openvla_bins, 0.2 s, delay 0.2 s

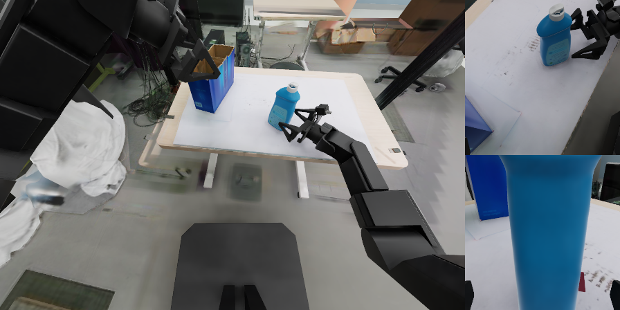R 214 -140 557, -69 -59 42, 72 -60 34, 94. L -57 -203 309, 63 1 77, 43 83 -36, 100. Base. Camera 485, -1 -50 -87

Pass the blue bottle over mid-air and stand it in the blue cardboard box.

122 125 131 128 127 127 220 128 128 128 128 128 128 253 128 128 128
